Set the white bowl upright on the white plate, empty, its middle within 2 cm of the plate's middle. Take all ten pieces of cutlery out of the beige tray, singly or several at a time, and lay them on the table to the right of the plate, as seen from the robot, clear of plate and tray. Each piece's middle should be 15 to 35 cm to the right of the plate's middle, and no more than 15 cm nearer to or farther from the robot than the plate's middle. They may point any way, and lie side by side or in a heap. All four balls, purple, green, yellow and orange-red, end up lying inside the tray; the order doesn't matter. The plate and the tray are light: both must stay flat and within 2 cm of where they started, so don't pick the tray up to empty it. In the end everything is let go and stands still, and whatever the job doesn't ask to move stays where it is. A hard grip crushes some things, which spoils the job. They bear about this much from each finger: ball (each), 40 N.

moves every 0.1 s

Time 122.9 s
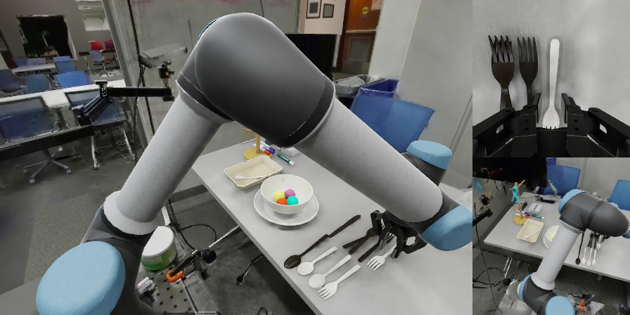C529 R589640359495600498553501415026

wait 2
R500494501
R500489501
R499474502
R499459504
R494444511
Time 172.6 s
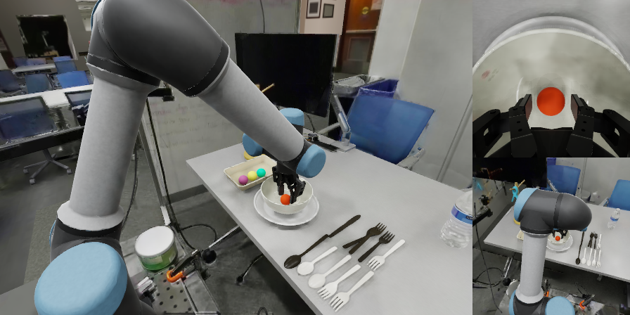C529 R531635414501600500553500415050

R497511499
R497507499500500501484
R497506499500499501484
R498505500500499501484
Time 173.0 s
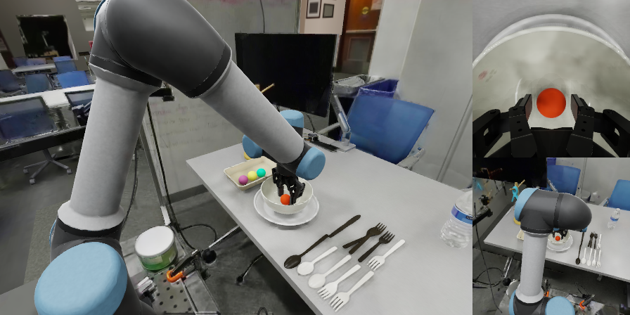C529 R531636414501600500553500415044

R498505499
R498504499
R499503499
R499502499
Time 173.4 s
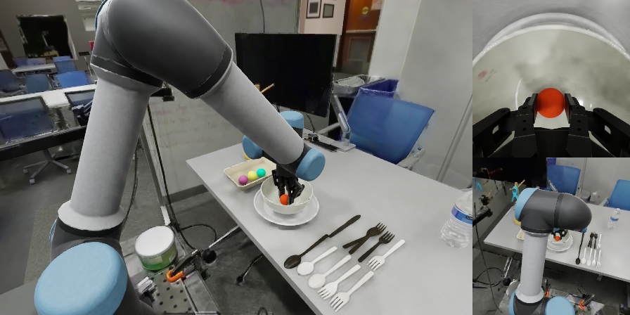C529 R531637414500600501553500415034

R499502499
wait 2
R499496499
R500491499
R500477499
R500464499
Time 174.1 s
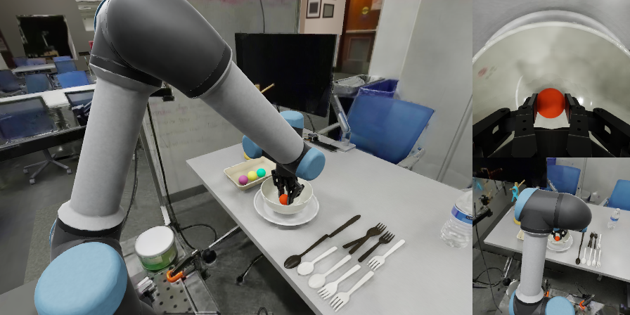C529 R530636413500600500554500416034

R499447502
R498435504
R490437514
R482442523
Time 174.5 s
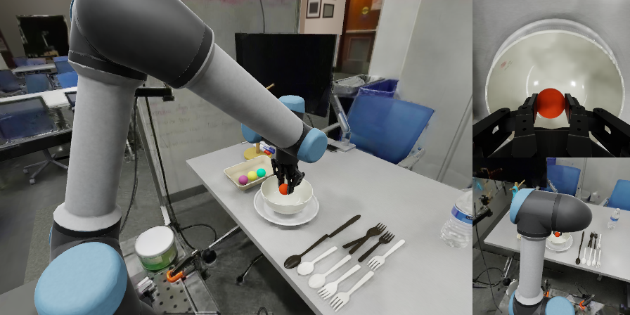C529 R529623414499600500553500415034

R474457533
R467470540
R469481538
R473487533
